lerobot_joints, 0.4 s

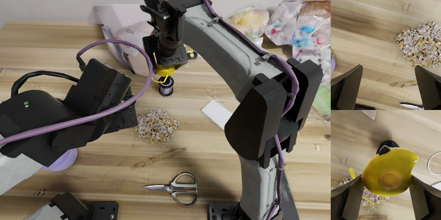R joints 29 125 123 -59 6 11, 448 1 151, 47 14 -87, 28 -96 0, 70. L joints -34 66 56 -51 -28 -39, 244 144 158, 62 15 -77, 23 -97 0, 87. Camera 56 -3 554, 48 0 -88, 1 -100 0
{"right_j1.pos": 28.9, "right_j2.pos": 125.2, "right_j3.pos": 122.6, "right_j4.pos": -58.5, "right_j5.pos": 5.8, "right_j6.pos": 11.1, "right_grip.pos": 81, "left_j1.pos": -33.9, "left_j2.pos": 65.6, "left_j3.pos": 56.3, "left_j4.pos": -51.4, "left_j5.pos": -27.7, "left_j6.pos": -39.4, "left_grip.pos": 100}

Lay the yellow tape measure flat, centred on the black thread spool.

{"right_j1.pos": 28.9, "right_j2.pos": 125.2, "right_j3.pos": 122.5, "right_j4.pos": -58.5, "right_j5.pos": 5.8, "right_j6.pos": 11.2, "right_grip.pos": 100, "left_j1.pos": -33.9, "left_j2.pos": 65.6, "left_j3.pos": 56.3, "left_j4.pos": -51.4, "left_j5.pos": -27.7, "left_j6.pos": -39.4, "left_grip.pos": 100}
